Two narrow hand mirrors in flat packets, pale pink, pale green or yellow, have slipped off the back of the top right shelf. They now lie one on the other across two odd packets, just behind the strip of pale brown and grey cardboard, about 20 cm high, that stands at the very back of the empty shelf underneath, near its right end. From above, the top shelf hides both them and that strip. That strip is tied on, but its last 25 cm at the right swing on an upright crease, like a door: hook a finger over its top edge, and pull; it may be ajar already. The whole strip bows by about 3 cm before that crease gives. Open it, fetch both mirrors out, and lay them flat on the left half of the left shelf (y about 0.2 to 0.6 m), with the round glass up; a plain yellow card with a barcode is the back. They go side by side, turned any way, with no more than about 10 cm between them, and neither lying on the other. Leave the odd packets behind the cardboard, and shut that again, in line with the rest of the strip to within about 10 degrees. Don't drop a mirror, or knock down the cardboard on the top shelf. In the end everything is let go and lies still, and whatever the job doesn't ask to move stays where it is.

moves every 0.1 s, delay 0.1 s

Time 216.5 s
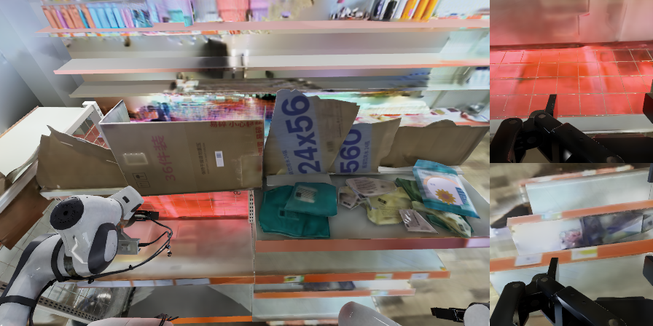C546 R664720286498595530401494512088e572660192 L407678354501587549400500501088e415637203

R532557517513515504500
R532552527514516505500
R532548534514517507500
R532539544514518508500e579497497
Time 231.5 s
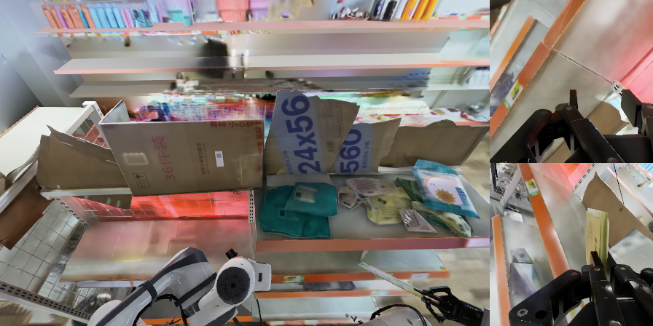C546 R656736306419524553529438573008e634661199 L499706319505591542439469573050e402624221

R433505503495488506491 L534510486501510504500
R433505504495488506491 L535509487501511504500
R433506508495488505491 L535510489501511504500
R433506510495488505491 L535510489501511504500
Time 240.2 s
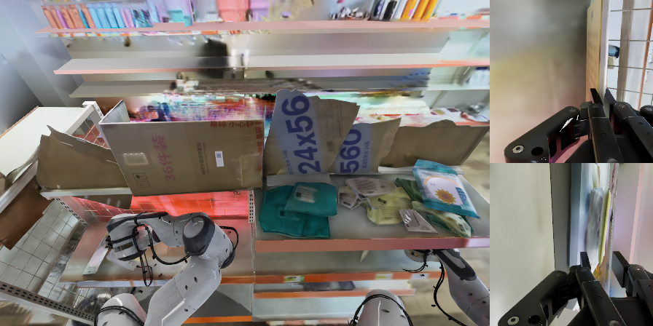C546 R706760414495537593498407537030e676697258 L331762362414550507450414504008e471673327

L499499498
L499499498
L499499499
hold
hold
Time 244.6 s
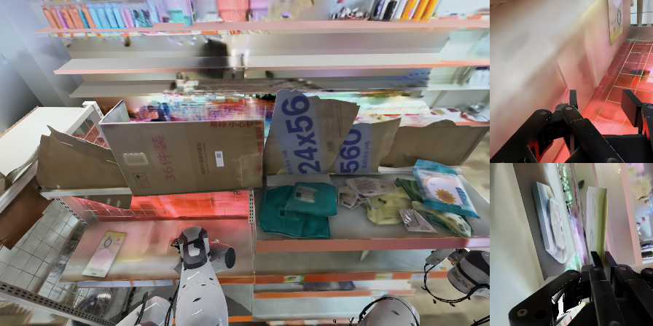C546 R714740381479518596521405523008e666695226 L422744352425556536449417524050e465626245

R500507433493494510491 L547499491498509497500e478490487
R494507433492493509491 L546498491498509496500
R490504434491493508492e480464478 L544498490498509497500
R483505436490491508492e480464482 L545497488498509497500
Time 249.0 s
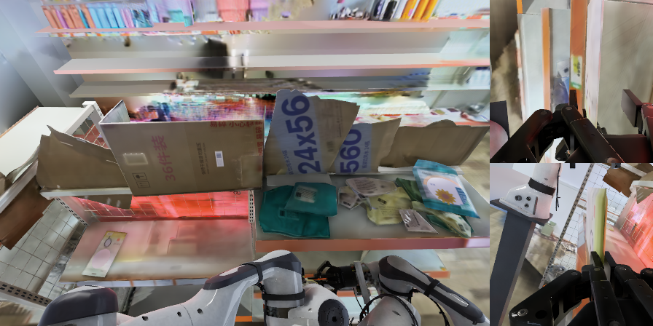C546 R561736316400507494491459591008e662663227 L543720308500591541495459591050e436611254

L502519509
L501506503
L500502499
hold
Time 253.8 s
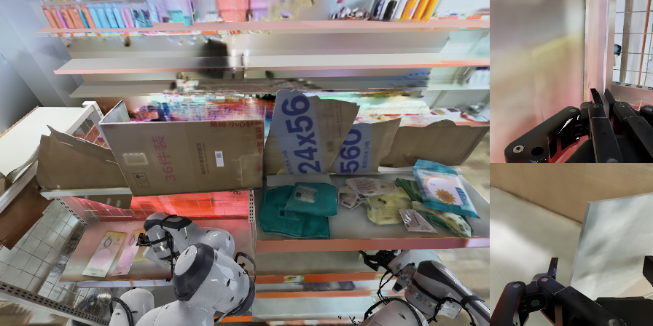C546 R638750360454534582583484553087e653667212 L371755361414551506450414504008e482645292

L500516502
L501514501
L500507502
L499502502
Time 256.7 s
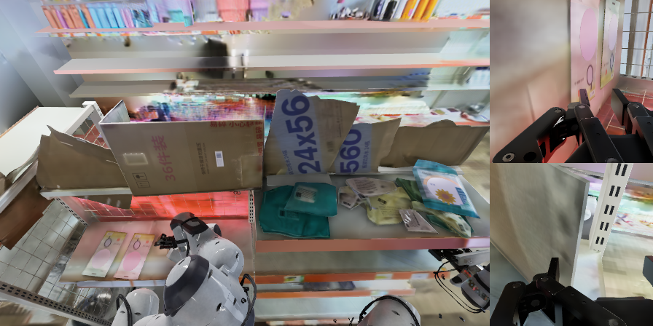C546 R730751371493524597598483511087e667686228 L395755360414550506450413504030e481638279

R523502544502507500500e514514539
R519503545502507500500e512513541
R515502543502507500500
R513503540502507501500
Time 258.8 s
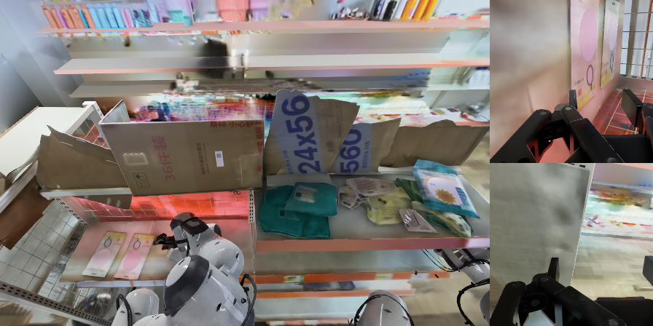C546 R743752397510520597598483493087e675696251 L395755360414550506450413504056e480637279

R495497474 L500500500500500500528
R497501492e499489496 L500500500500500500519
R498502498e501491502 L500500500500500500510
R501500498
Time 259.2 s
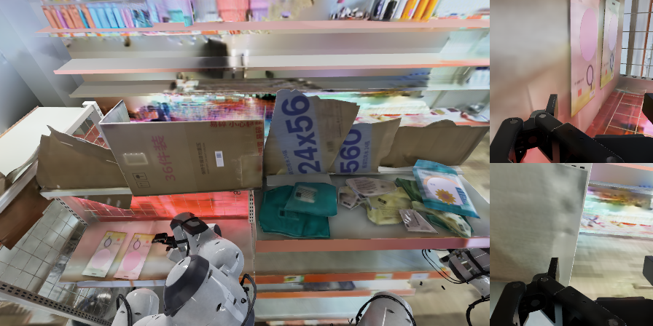C546 R741751388510520598598483494087e673693242 L395755360414550506450413504088e480637279

R501500497
R500501496
R500501497
R500500497
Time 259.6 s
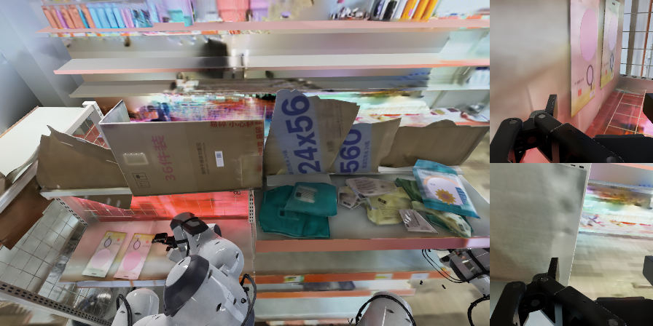C546 R741751388510520597598483494087e673692243 L395755360414550506450413504088e480637279

hold
hold
hold
hold
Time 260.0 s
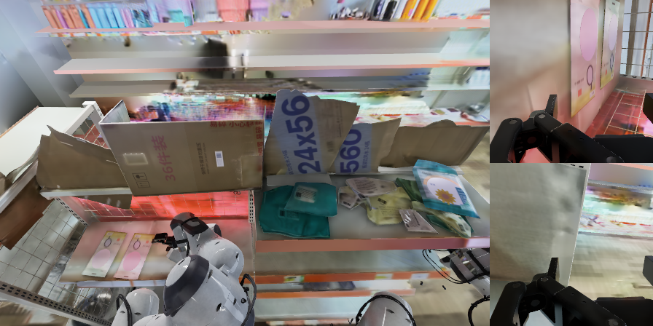C546 R741751388510520597598483494087e673692242 L395755360414550506450413504088e480637279

hold
hold
hold
hold
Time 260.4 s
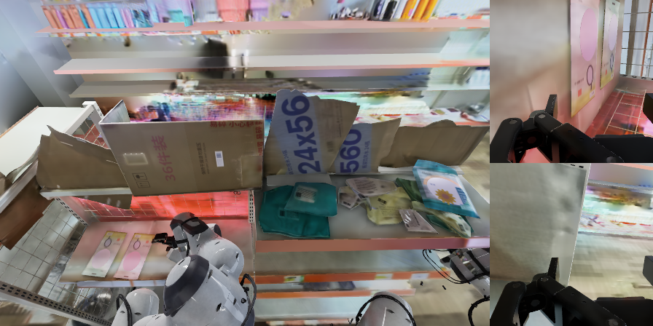C546 R741751387510520597598483494087e673692242 L395755360414550506450413504088e480637279

hold
hold
hold
hold
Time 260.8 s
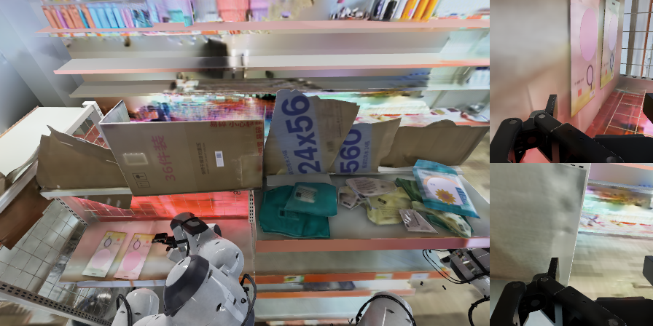C546 R741751387510520597598483494087e673692242 L395755360414550506450413504088e480637279

done
